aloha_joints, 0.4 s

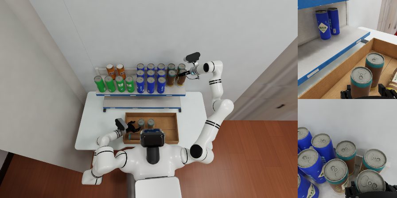R joints 83 55 -120 -37 94 82 -12, 569 -256 449, 54 21 -82, 37 -93 0, 56. L joints 17 -108 98 115 114 60 -127, 305 107 156, 51 -64 -58, -78 -63 0, 61. Camera -150 29 1319, 51 -2 -86, -5 -100 0
[0.289, -1.889, 1.713, 2.013, 1.984, 1.044, -2.217, 0.99, 1.443, 0.961, -2.097, -0.643, 1.638, 1.428, -0.215, 0.91]

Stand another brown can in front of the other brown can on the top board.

[0.236, -1.950, 1.748, 1.942, 2.048, 1.009, -2.212, 1.00, 1.423, 0.982, -2.100, -0.653, 1.634, 1.403, -0.212, 0.24]
